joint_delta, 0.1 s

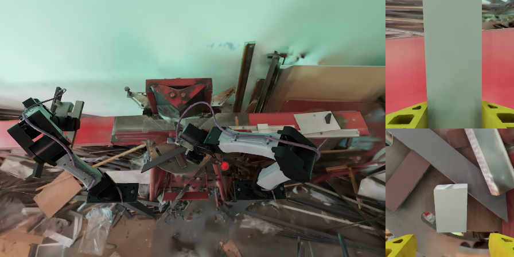R joints 63 83 49 -34 5 -5, 156 -40 74, 24 28 -93, 90 -41 11, 55. L joints 43 103 66 -36 19 43, 309 532 58, 41 -5 -91, -5 -100 3, 35. Camera -183 -44 919, 47 1 -88, -2 -100 -2

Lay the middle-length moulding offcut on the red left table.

R500500500500500500501 L498516460564484471465
